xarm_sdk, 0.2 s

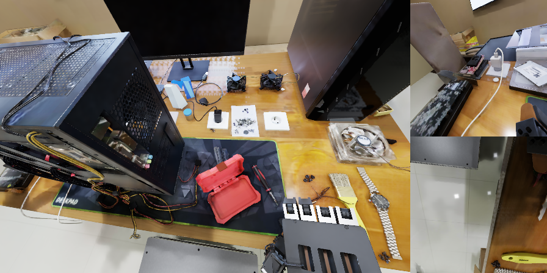R 308 -301 19, 8 -18 -98, -80 57 -18, 39, tips -96 -76 147, -96 -115 150, -72 -132 149, -37 -90 42, -19 -109 34. L 510 471 113, 53 48 -70, 82 -51 27, 97, tips -95 63 157, -137 165 150, -113 186 147, -37 90 43, -19 109 34. Camera 283 -124 499, 51 17 -84, 12 -98 -12
right.set_servo_cartesian([307.7, -300.5, 18.6, -169.8, -5.7, -126.4])
right.set_gripper_position(220)
right.move_thumb(-96.1, -76.4, 146.5)
right.move_index(-96.3, -115.4, 150.2)
right.move_middle(-71.9, -132.4, 148.5)
right.move_ring(-37.4, -90.2, 41.5)
right.move_little(-19.0, -108.8, 34.5)
left.set_servo_cartesian([510.0, 471.4, 112.7, 158.5, -41.4, 72.6])
left.set_gripper_position(545)
left.move_thumb(-95.1, 63.4, 157.5)
left.move_index(-136.8, 165.0, 150.3)
left.move_middle(-113.1, 185.9, 147.1)
left.move_ring(-36.9, 90.4, 42.6)
left.move_little(-18.8, 109.1, 34.0)

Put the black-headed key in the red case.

right.set_servo_cartesian([308.6, -306.1, 18.8, -169.9, -5.8, -126.4])
right.set_gripper_position(213)
right.move_thumb(-96.0, -76.3, 146.6)
right.move_index(-95.7, -114.7, 150.2)
right.move_ring(-37.4, -90.5, 42.1)
right.move_little(-19.2, -109.1, 34.5)
left.set_gripper_position(541)
left.move_thumb(-94.5, 64.2, 156.8)
left.move_index(-136.6, 164.7, 150.4)
left.move_middle(-113.4, 186.4, 146.9)
left.move_ring(-37.0, 90.6, 42.6)
left.move_little(-18.9, 109.2, 34.0)
